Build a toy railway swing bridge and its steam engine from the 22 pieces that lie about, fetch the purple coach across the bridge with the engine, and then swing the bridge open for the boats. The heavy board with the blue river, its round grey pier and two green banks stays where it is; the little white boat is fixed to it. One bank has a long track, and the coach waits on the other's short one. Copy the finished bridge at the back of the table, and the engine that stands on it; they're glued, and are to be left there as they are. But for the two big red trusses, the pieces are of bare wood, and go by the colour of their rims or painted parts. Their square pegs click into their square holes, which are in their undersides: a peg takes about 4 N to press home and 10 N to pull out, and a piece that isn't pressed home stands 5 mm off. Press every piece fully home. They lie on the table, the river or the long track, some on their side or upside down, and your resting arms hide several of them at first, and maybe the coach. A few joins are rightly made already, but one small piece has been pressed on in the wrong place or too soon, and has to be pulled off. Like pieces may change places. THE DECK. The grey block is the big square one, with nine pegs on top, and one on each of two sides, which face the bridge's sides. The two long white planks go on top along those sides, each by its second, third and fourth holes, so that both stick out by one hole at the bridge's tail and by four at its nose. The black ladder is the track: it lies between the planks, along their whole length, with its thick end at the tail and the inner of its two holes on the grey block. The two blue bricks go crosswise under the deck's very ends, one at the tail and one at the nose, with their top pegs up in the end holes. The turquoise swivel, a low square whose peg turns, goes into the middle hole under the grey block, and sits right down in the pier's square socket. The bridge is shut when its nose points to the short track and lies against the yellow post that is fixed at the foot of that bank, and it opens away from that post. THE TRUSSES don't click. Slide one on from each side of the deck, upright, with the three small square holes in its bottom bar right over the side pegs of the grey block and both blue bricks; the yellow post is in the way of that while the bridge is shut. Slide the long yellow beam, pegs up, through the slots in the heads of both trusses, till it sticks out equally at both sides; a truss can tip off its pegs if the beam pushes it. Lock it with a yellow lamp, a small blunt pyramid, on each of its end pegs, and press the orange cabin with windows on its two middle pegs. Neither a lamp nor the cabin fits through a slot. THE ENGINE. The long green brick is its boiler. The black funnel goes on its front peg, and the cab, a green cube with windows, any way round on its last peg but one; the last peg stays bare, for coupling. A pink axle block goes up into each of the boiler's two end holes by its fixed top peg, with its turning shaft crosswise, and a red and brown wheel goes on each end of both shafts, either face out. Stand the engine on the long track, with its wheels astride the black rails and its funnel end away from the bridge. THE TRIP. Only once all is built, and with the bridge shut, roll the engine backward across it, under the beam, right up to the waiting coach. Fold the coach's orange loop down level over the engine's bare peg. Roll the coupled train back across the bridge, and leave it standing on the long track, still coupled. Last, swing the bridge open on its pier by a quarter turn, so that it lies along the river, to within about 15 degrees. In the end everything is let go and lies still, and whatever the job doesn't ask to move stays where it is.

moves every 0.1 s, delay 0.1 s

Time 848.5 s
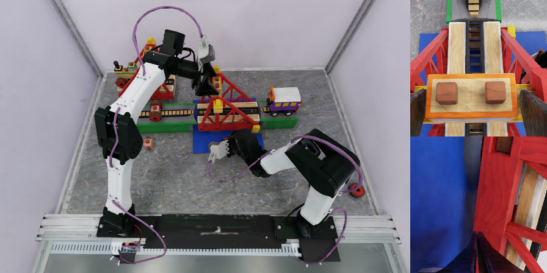C561 R526703370457550575491415552000 L513651390594534500499501400071

hold
L489488501
L478476501
L479476500
L484481500
L494498496498502500500
L500503492496503500500
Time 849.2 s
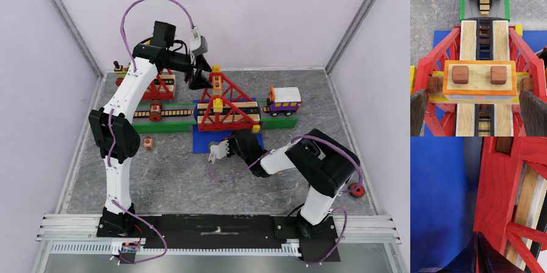C561 R526703370457550575491415552000 L507645392594534504503503400071

L502501494498503499500
L502500496498503499500
L503500497499503499500
L503500498
